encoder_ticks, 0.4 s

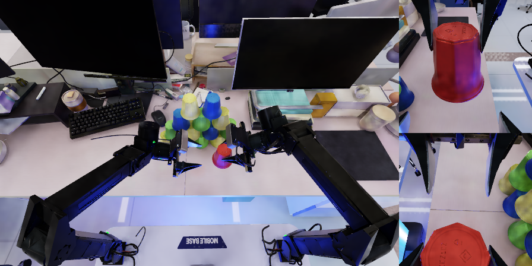R joints 18 85 78 -55 -49 -60, 282 -77 228, 2 81 -59, 100 -2 2, 52. L joints -25 87 56 -1 60 32, 282 11 204, -1 -97 -26, -100 1 0, 71. Camera -1 8 805, 53 0 -85, -1 -100 0
2254,3020,2935,1425,1487,1371,52,1768,3041,2680,2035,2731,2411,71

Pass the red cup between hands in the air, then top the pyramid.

2254,3023,2941,1415,1476,1370,40,1768,3041,2681,2034,2732,2411,71
